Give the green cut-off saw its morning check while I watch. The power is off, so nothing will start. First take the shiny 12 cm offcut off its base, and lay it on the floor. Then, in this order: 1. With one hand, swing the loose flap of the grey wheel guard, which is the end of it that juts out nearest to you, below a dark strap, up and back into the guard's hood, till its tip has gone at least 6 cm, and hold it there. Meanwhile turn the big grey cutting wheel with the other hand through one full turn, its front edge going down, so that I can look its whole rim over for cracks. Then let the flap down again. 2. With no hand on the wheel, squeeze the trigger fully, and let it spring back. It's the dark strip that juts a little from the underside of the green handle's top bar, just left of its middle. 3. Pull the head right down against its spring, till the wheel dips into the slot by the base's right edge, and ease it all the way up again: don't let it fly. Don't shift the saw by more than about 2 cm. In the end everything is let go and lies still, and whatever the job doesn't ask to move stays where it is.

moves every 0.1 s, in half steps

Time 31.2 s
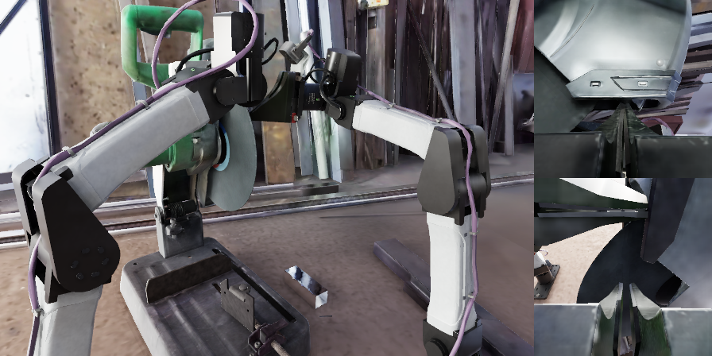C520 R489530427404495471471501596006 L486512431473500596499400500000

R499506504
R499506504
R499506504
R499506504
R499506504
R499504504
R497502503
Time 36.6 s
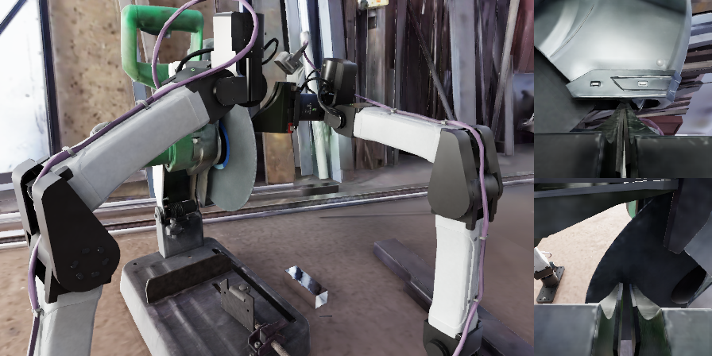C520 R487536423404496474474507596006 L486512431473500596499400500000

R507558454509498505500
R503564461513494506500
R499566466512492508500
R492566475514492508500
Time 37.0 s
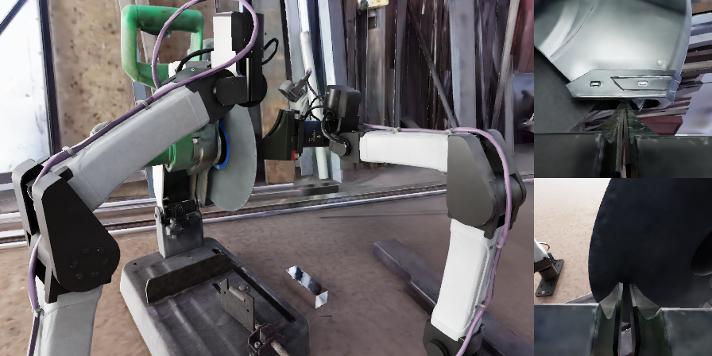C520 R489550420403496476476509597006 L486512431473500596499400500000

R489566478516492509500
R485562487516492509500
R479562492516492509500
R470566504514490508500
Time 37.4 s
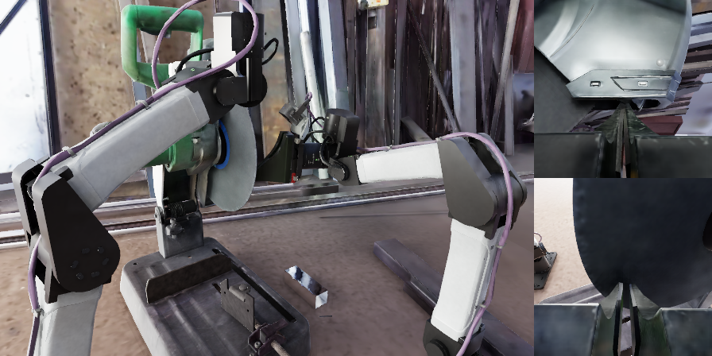C520 R489561420403495476476505597006 L486512431473500596499400500000

R461580514509490505500
R451586526506492502500
R446582529506492502500
R443568534507494504500
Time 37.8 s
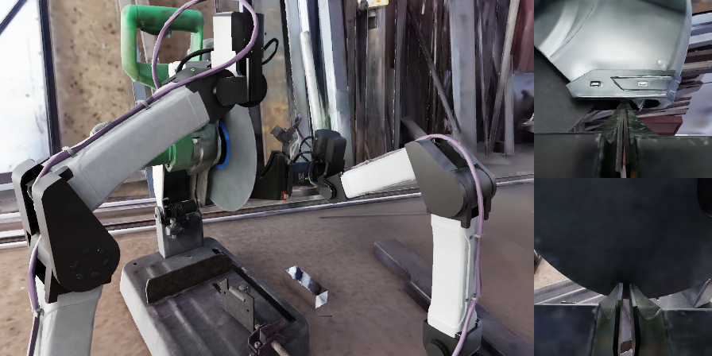C520 R484574426403496475475506597006 L486512431473500596499400500000

R437558538509492505500
R431540545511492505500
R431528545511492505500
R444512528511494505500
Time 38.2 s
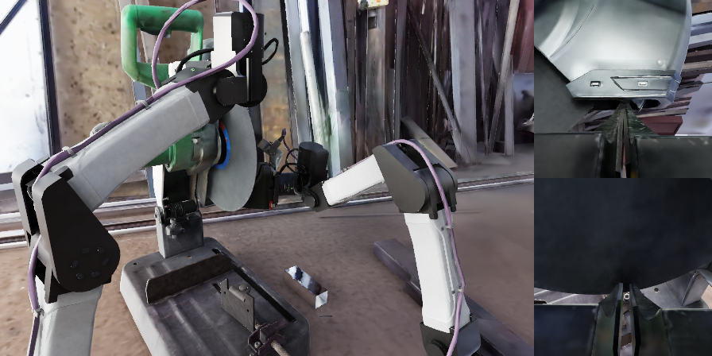C520 R477583435403496475475508596006 L486512431473500596499400500000

R461504527512494508500
R472500525513494506500
R475500530511494505500
R482500528509496505500
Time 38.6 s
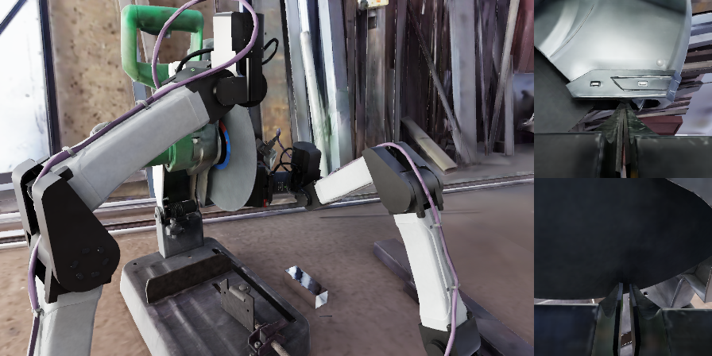C520 R474583439404495474474505596006 L486512431473500596499400500000

R491502524507496504500
R496506522505496504500
R498504522505496504500
R501502525505496504500
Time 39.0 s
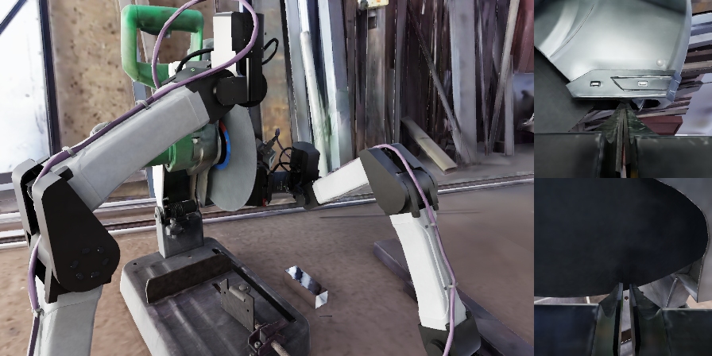C520 R474584441404495473473505596006 L486512431473500596499400500000

R501500525507498504500
R502500523508498502500
R499502518506498502500
R496502513506496502500
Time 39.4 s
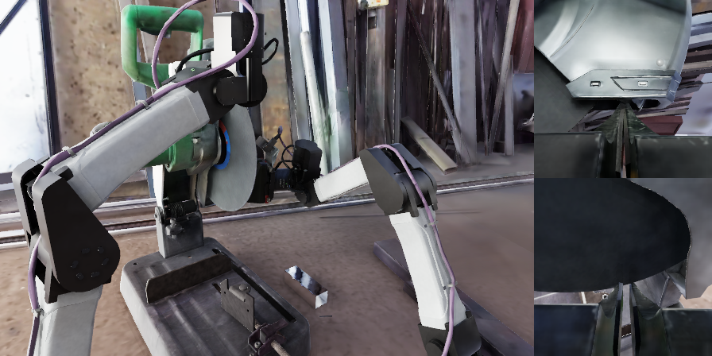C520 R475583444404495473473503596006 L486512431473500596499400500000

R493508510
R493512510
R493512510
R493510510
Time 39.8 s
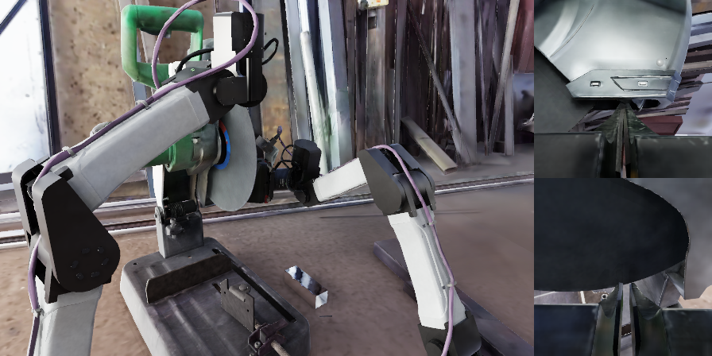C520 R475583444404495472472503596006 L486512431473500596499400500000

R494508507
R497504503
hold
R499496502
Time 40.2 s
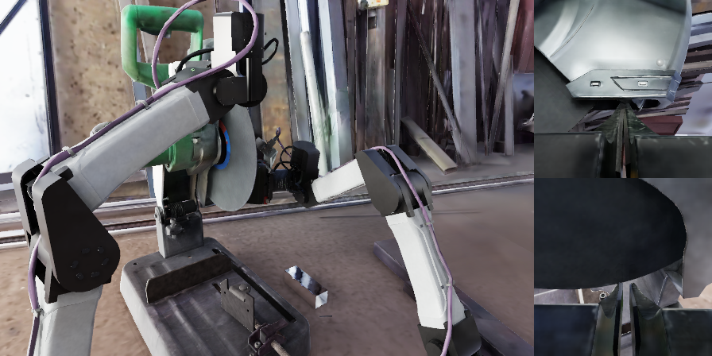C520 R475584445404495471471503596006 L486512431473500596499400500000

hold
hold
hold
hold
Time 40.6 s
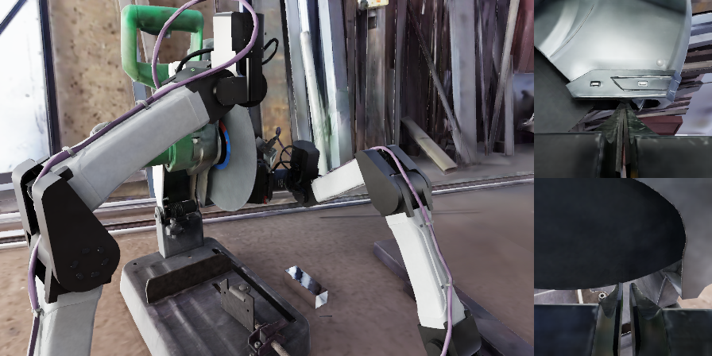C520 R475584445404495471471502596006 L486512431473500596499400500000

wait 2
R528496497500510500500 L508506488
R558492493500518500500 L517512476
R582486488499524498540 L521516469
R594458485506530502540 L525510463
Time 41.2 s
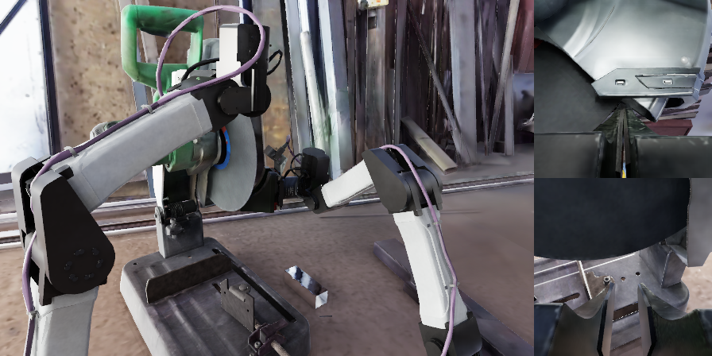C520 R483588445403497478477506597034 L487517430470503595502400503000

R592438484510532503540 L529492454508506494500
R588448481508532502540 L528490452508508494500
R587464485502532499534 L528490454508506494500
R589480486497532497516 L527488456508506492500
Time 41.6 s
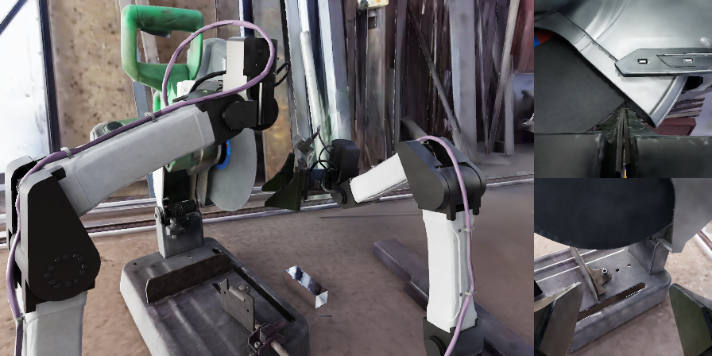C520 R498581443400496492492500600085 L489522427470502595504400504000

R561488488495524496500 L522478460509506490500
R562486486495524496500 L522478460509506490500
R567488483495526496500 L524480459509506490500
R583488478493530496500 L525484455509508490500
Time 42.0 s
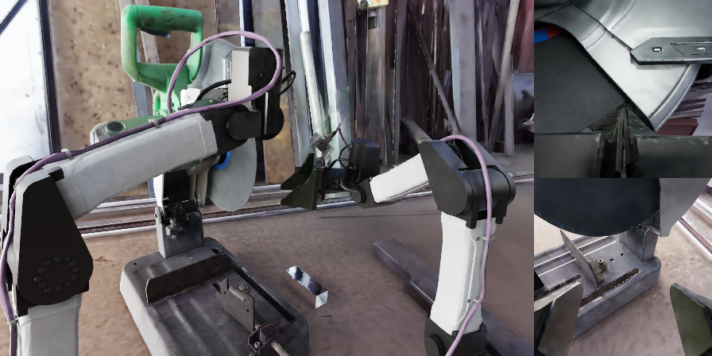C520 R509579442400498503503500600086 L491525425469502595505400504000

R565486483497524497500 L520478460509508490500
R563486482497524497500 L520478460510508488500
R567496482492526498500 L523478456510508486500
R570502480490526497500 L525482455510508488500
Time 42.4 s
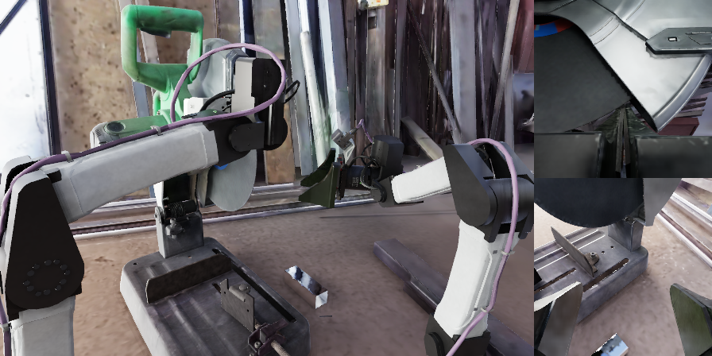C520 R520576442401498515515499599086 L492528423469502595505400504000

R567494482494524498500 L525490449510506488500
R557494483494520498500 L528492445510506488500
R536502481492514498500 L530482430510508488500
R517508482492508498500 L532464422510510486500
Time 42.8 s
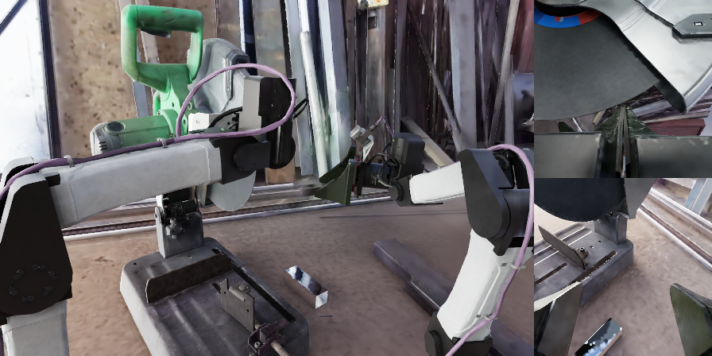C520 R529574442403499524524498597086 L494534419468502595507400505000

R503510480492504498500 L529448427511510484500
R501510482492504500500 L519432441511510482500
R501508482492504500500 L512428456511510484500
R501506482494504500500 L515426463509510484500
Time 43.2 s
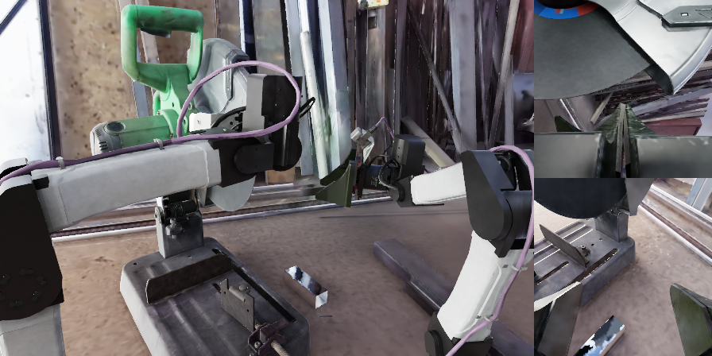C520 R529575441403500525525500597086 L495531414467501594506400504000

R499502487 L517424463508512486500
R500502494 L520432464508512488500
R501504498 L526450468505514491500
R500504500 L530456469504514493500
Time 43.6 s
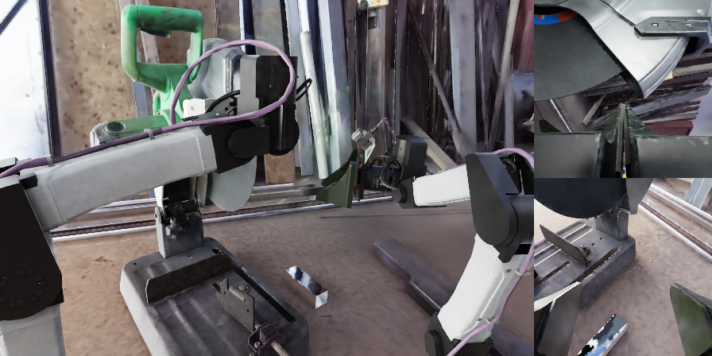C520 R529575440404500527527501596086 L493525413466500594503400502000

L531454471504514493500
L535460472504514493500
L536470475504514495500
L538482477501514496500
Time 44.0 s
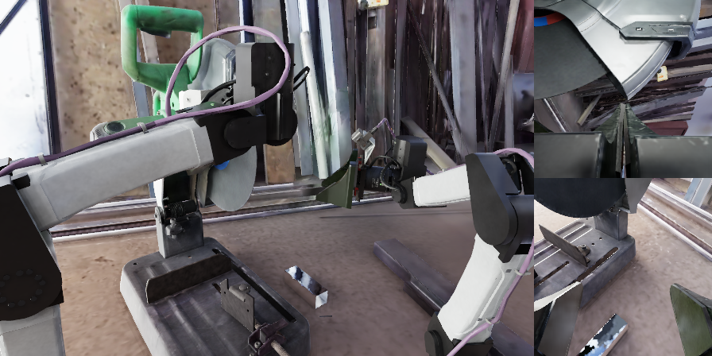C520 R529575440404500527527501596086 L492521412466500594502400500000

L539486480501516496500
L539484480501516496500
L539482480504516495500
L534484483504512493500
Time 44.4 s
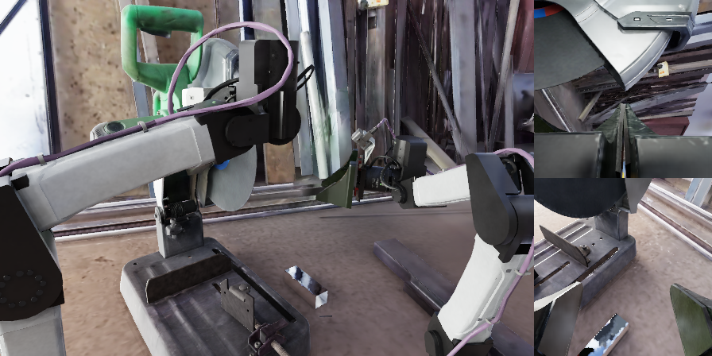C520 R529575440404500527527502596086 L495521410468500595502400501000

L521490491502510494500
L513490497502506494500
L506494500
L504500501
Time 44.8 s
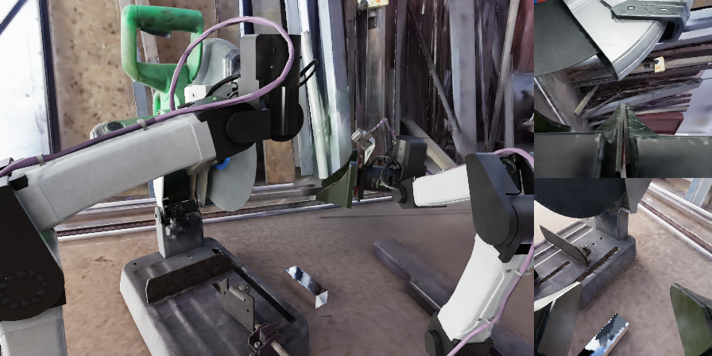C520 R529575440404500527527502596086 L497519409471500596499400500000

L504504501
L502504501
hold
hold
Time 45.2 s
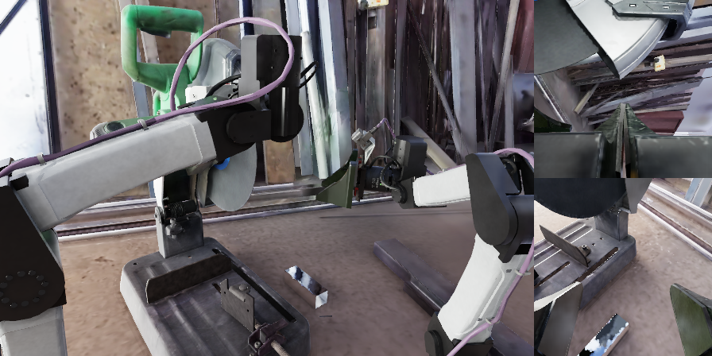C520 R529575440404500527527502596086 L497519409472500596499400500000

hold
L471496500505498504540
L442492500509496507540
L440488500509496507540
L414456495516494500540
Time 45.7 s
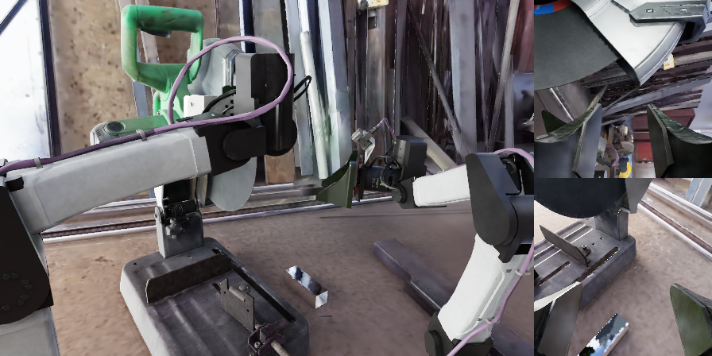C520 R529575440404500527527502596086 L495524410472499596506400501053

L399438490521494498540
L386444491523492500525
L411448490519494499507
L421444494520496502500
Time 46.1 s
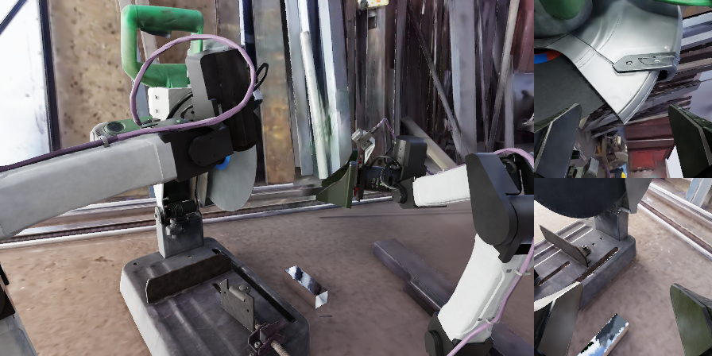C520 R529575440404500527527502596086 L481519411468492594507400494087

L421442499521496506500
L407442505521494508500
L424446497519496505500
L424420504523498506500
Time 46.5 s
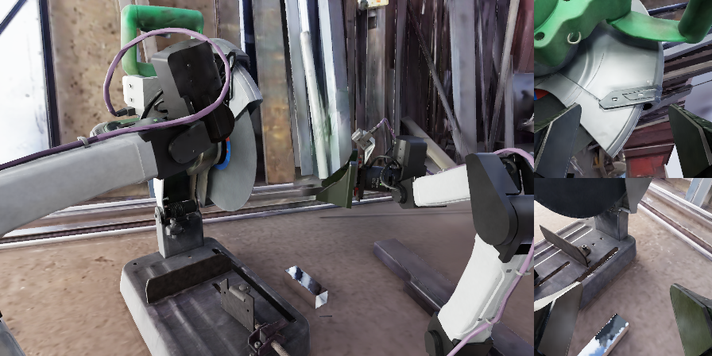C520 R529575440404500527527502596086 L470514413465485592510401488087

L421400515526496511500
L412376531529494514500
L420354534532494513500
L447380541525498513500
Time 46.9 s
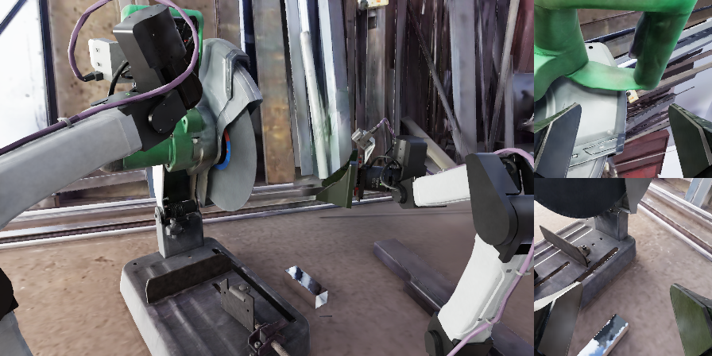C520 R529575440404500527527502596086 L456496419460472587514404476087

L464412548517500515500
L478452550506502516500
L483472545501504513500
L486482536499504510500
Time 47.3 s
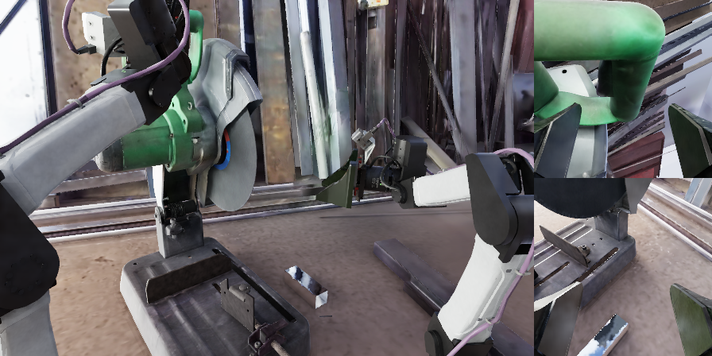C520 R529575440404500527527502596086 L452488427461466586519406471087

L488482521500504506500
L487484515
L488484513
L486484513
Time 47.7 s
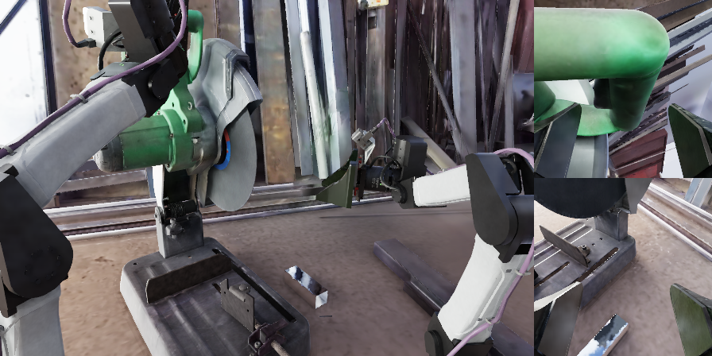C520 R529575440404500527527502596086 L451486431463466586520406472087

L486484515
L486486513
L484484512
L485486508
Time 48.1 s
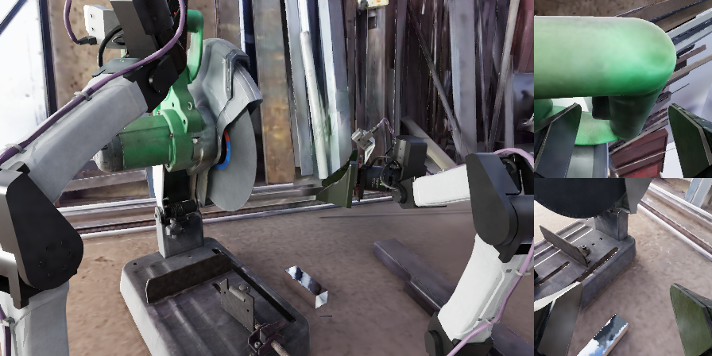C520 R529575440404500527527502596086 L450485433463466587520406472087

L487486503
L490488499
L490488497
L488488497
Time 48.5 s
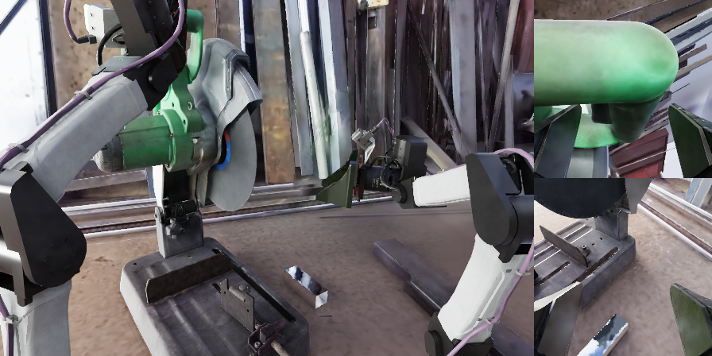C520 R529575440404500527527502596086 L450485434463467587520406473087

L488488497
L491490495
L495490495
L497492495
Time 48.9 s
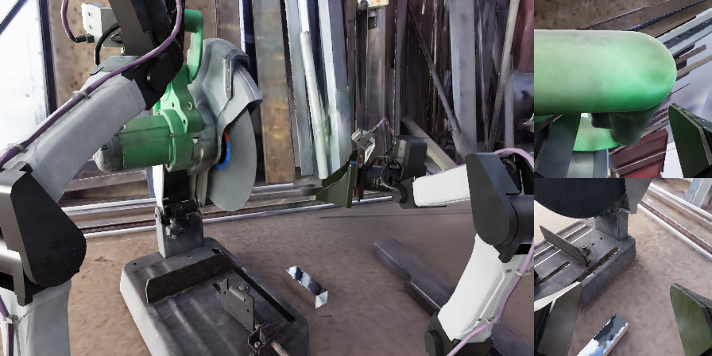C520 R529575440404500527527502596086 L449485434463466587521406472087

L497492495
L497492495
L497492495
L497492495
L497494495
L497494495
L499496498
